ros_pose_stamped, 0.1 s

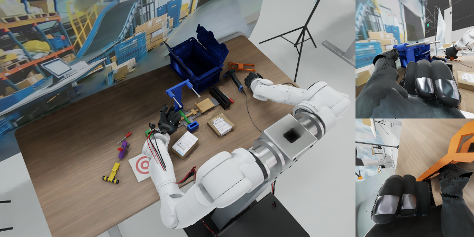R 387 -483 26, -18 -46 -87, -94 35 1, 25, tips -12 -120 191, -10 -164 191, -19 -128 102, 4 -122 105, 16 -120 95. L 479 74 175, 68 -50 54, 0 -74 -68, 39, tips -24 109 195, -24 163 199, -21 118 118, -1 114 120, 10 115 110. Camera -109 453 1187, 43 -31 -85, -58 -81 0
right_pose: {position: {x: 0.3868, y: -0.4834, z: 0.0262}, orientation: {x: 0.553, y: -0.793, z: 0.142, w: 0.213}}
right_gripper: {position: 0.0247}
right_thumb: {thumb_x: -0.0125, thumb_y: -0.1198, thumb_z: 0.1907}
right_index: {index_x: -0.0103, index_y: -0.1644, index_z: 0.1906}
right_middle: {middle_x: -0.0189, middle_y: -0.1276, middle_z: 0.1021}
right_ring: {ring_x: 0.0041, ring_y: -0.1215, ring_z: 0.1048}
right_little: {little_x: 0.0163, little_y: -0.1201, little_z: 0.0948}
left_pose: {position: {x: 0.4786, y: 0.0745, z: 0.1749}, orientation: {x: -0.339, y: 0.339, z: -0.868, w: 0.132}}
left_gripper: {position: 0.0388}
left_thumb: {thumb_x: -0.0235, thumb_y: 0.1089, thumb_z: 0.1952}
left_index: {index_x: -0.0237, index_y: 0.1632, index_z: 0.1988}
left_middle: {middle_x: -0.0207, middle_y: 0.1183, middle_z: 0.1185}
left_ring: {ring_x: -0.0014, ring_y: 0.1137, ring_z: 0.1201}
left_little: {little_x: 0.0098, little_y: 0.1149, little_z: 0.1102}

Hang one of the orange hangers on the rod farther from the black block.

right_pose: {position: {x: 0.3880, y: -0.4842, z: 0.0546}, orientation: {x: 0.553, y: -0.793, z: 0.142, w: 0.213}}
right_gripper: {position: 0.0137}
left_pose: {position: {x: 0.4786, y: 0.0745, z: 0.1747}, orientation: {x: -0.339, y: 0.339, z: -0.867, w: 0.132}}
left_gripper: {position: 0.0422}
left_thumb: {thumb_x: -0.0227, thumb_y: 0.1096, thumb_z: 0.1951}
